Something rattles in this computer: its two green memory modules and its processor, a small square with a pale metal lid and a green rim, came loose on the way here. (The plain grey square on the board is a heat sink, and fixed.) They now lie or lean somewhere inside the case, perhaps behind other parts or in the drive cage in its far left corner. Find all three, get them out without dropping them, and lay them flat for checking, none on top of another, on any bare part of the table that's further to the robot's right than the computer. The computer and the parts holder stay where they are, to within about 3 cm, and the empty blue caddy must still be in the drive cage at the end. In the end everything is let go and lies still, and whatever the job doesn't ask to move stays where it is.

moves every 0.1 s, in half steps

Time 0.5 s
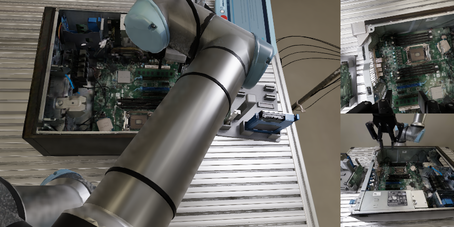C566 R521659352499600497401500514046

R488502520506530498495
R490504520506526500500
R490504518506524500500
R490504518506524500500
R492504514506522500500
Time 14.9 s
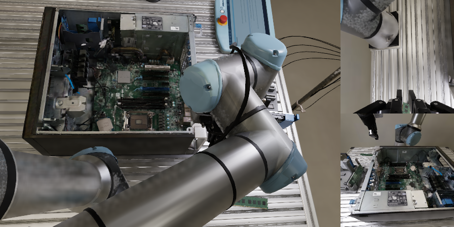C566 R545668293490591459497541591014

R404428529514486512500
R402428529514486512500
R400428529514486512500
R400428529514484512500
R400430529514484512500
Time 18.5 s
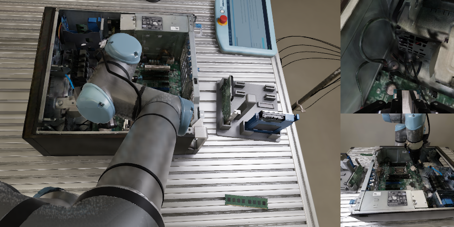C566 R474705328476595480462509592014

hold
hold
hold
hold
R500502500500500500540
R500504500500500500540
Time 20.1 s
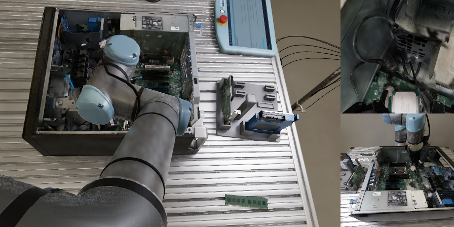C566 R474707328476595480462509592058

R498506498
R498504500
R498506498
R496506498
R496506498
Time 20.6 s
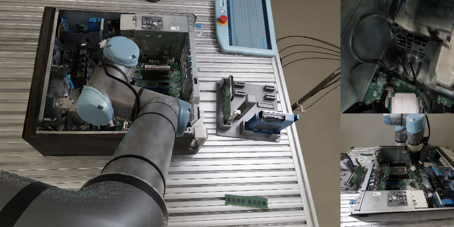C566 R473708328476595480462509592058

R498506500
R498506498
R498506498
R498506498
R498506498
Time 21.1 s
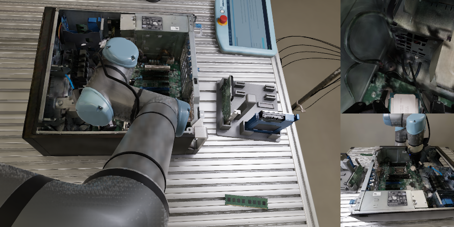C566 R473709328476595480462509592058

R498506498
R498504496
hold
hold
hold
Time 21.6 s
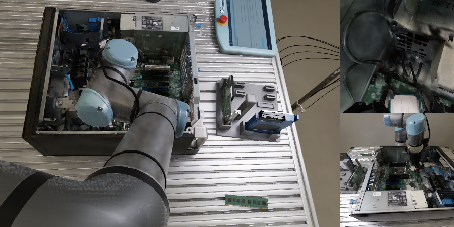C566 R472710328476595480462509592058

hold
R500502500
R500504500
R498506500
R498506498
R498506498
R500506498
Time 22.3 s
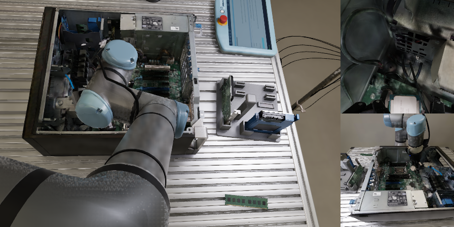C566 R472711328476595480462509592058

R500506498
R500504500
R500504500
R498504500
R498504500
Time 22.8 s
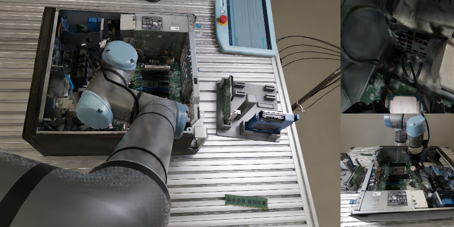C566 R472711328476595480462509592058

R498504498
R500504498
R500504498
R500506498
R500500500
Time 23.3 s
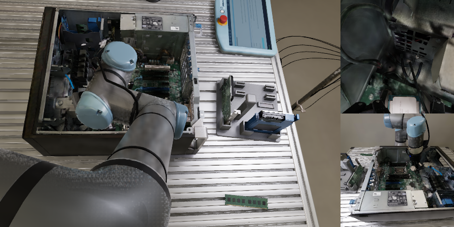C566 R472712328476595481462509592058

hold
hold
R500504500
R500504502
hold
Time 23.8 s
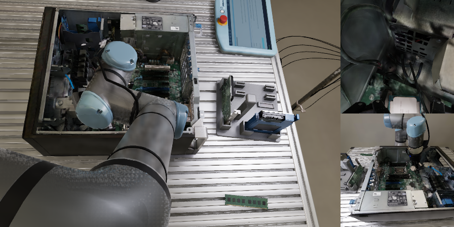C566 R472712328476595480462509592058

R500500502502500500460
R500500500502500500460
R500500500500500500460
R500500498498500500460
R504496500500500500460
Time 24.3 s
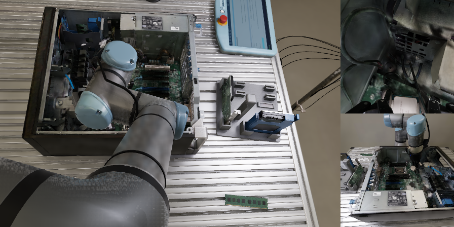C566 R472711328476595481462508592047

R502500500500500500460
R504494500500500500460
R500500498
hold
hold
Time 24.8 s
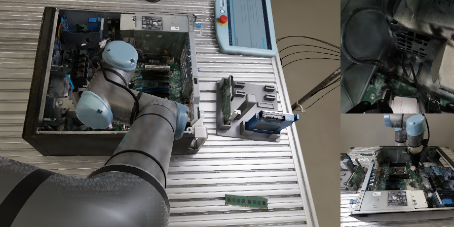C566 R472711328475595481462509592047

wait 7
R502500496500498500490
R502498494500496500490
R504498490500494500490
R502496492
R502498492500496500490
R502498494500496500490
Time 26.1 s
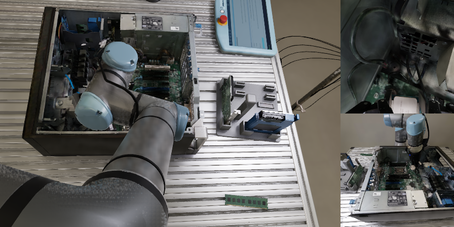C566 R473710326476595480459509591047

R502500494
R502500494500496500490
R502500494
R502498494500496500490
R502500496
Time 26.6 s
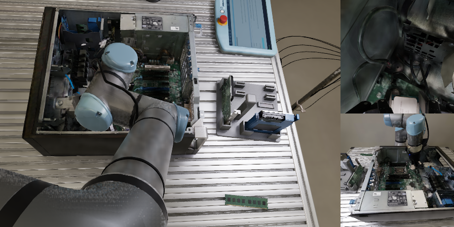C566 R473710325477595479456509589047

R500500496500496500490
R500500498500498500514
R500500498500498500507
R504496500500500500511
R508492502500500500505
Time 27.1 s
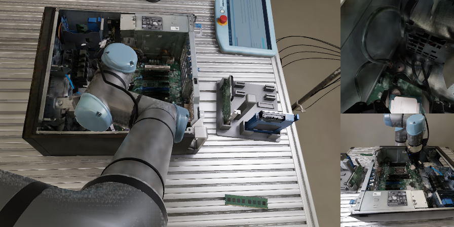C566 R474710325477595479455509589057

R508492502
R504496504
hold
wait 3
R506504502504500490500
R518512506514502468500
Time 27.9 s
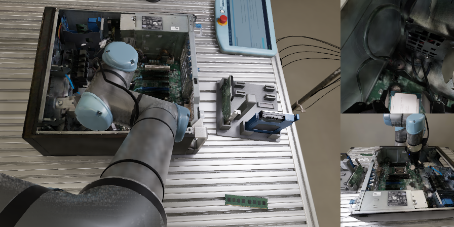C566 R475710325481596481456509589058

R526514510524506450500
R524506512526508454500
R512500508516506476500
R504498504506502494500
hold
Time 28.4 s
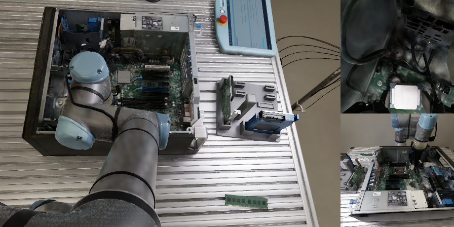C566 R478711327503600492461508592057

hold
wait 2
R500500500
R498500500
R498500500
R500502500
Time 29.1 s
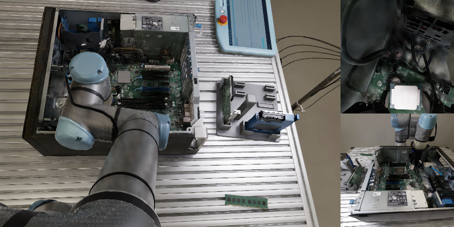C566 R478712327503600493461508592057

R500504500
hold
R500500500
R500500500
R500490500
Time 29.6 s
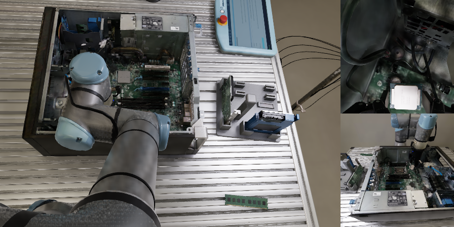C566 R478712327503600493461507592057

R500488498
R500490498
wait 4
R498502498
R496502498498500502500
R494502496498500504500
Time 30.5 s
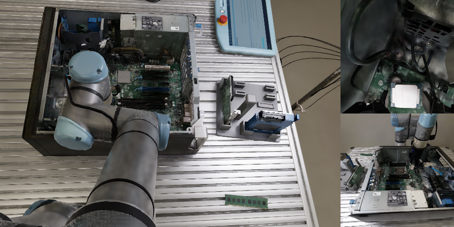C566 R478710327502600493461507592057

R494502496496500506500
R494502496
R494502496498500504500
R494502498
R494504496498502504500
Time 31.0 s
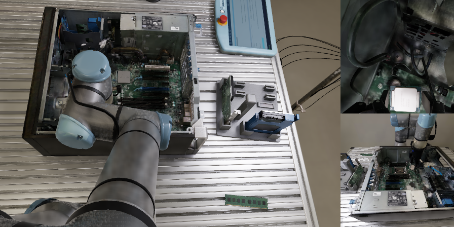C566 R477710326499600492461507592057

R500500500500500500500
hold
R502498502
hold
hold
R496506498494500508500
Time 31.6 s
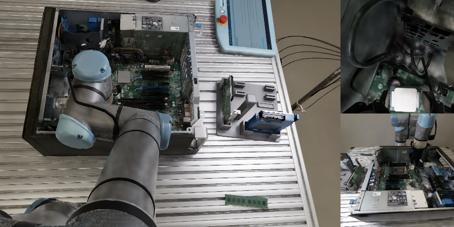C566 R477710326499600492461507592057

R488514494486502526500
R484516492484504532500
R490508496490504522500
R496502500496502506500
hold
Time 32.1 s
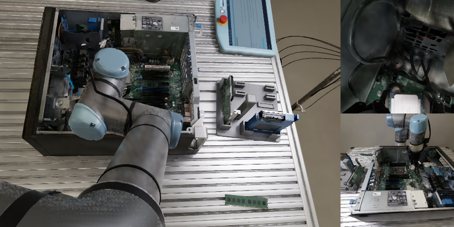C566 R475712325484597484461509592057

hold
hold
hold
R500500500500500500460
R500500500500500500460
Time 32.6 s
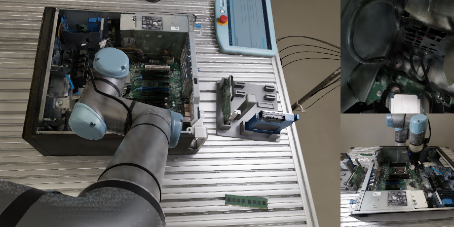C566 R475712325484597484461509592054

R500500500500500500460
R500500500500500500460
R500500500500500500460
R500500500500500500460
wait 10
R500492502496500500490
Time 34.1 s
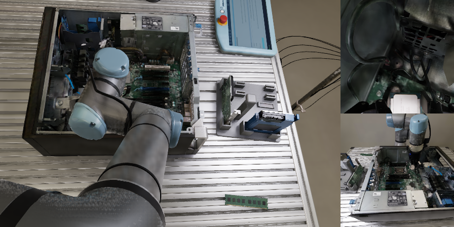C566 R475712325484597484461509592052

R500486506492500502490
R500474508484500502490
R500470506480502504490
R498458500476506504490
R496454492474510506490
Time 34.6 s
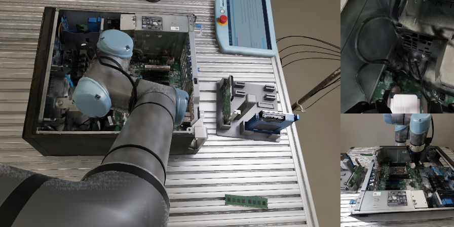C566 R474705326481594471463521590052

R492446490474514504490
R490442490474516504490
R498434496482516500490
R506428502486514498490
R530420506498514494490
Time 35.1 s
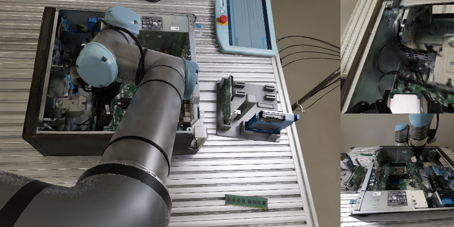C566 R474691325476588459473535590052

R546414508504514490490
R574412502514514488490
R588412495518514486490
R600414481522512486490
R600414471524512486490
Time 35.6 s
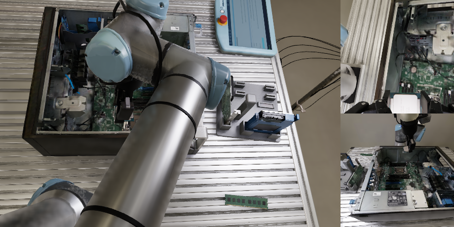C566 R492672323481594471486526595052

R600416465524510486490
R602416463524510486490
R600418463522510484490
R602416463522510484490
R600416463522510486490
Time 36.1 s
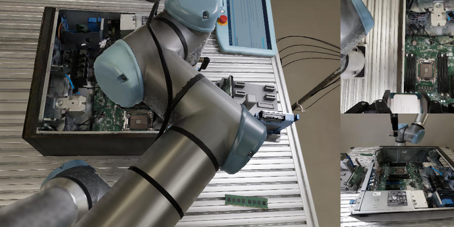C566 R515653315491599490495510599052

R600416463524510486490
R600416463516508492490
R600416461506504496490
R564446476
R526478488
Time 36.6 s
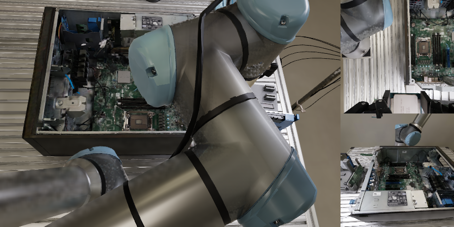C566 R534637308495600498500502600052

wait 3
R506506502
R524522506
R550544512
R574570516
R592592515
